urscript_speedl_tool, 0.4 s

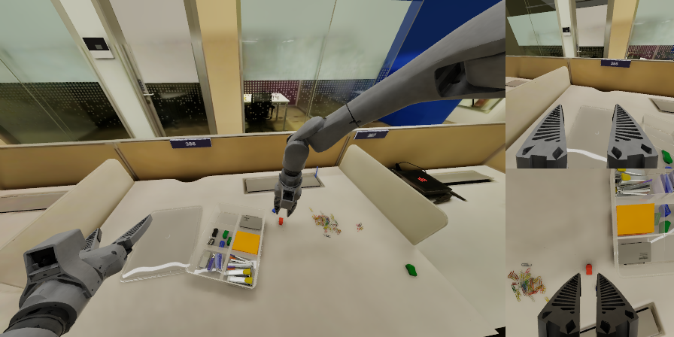R 135 551 378, 0 100 0, -96 0 27, 38. L -385 397 228, -33 39 86, 93 0 36, 119. Base. Camera 631, 0 62 78, 100 0 0

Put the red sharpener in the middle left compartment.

speedl(in_tool([0.002, -0.001, 0.010, 0.00, 0.00, -0.04]), a=5) # right
rq_move(175) # right
speedl(in_tool([0.000, 0.000, 0.000, 0.00, 0.00, 0.00]), a=5) # left
rq_move(2) # left
set_base([0.000, 0.000, 0.000])
